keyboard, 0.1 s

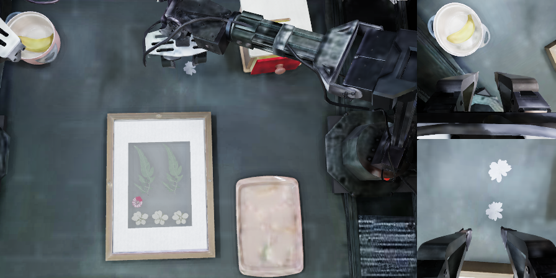R -25 746 288, -1 100 0, 99 1 10, 37. L -361 644 262, 1 100 1, 82 0 -57, 24. Camera 810, 4 99 14, 100 -4 0

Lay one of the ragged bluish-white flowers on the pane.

R> w3 e1 L> x1
